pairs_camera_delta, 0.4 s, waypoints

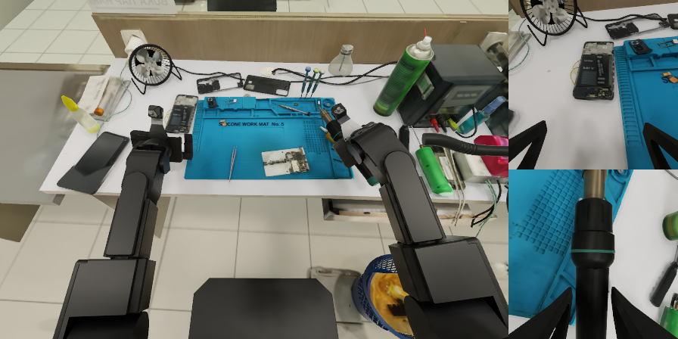R 255 -62 602, 16 -7 99, 83 -53 -17, 39. L -235 -90 628, -7 -46 89, 99 5 10, 99. Base. Camera 569, -1 -50 -87

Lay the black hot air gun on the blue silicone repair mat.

R: position x=+0 y=-3 z=+0 rotation rx=+0.0 ry=+0.0 rz=+0.1 grip=-17 | L: position x=+0 y=+0 z=+0 rotation rx=+0.0 ry=+0.0 rz=+0.1 | base forward=+0 left=+0 turn_left=+0.0
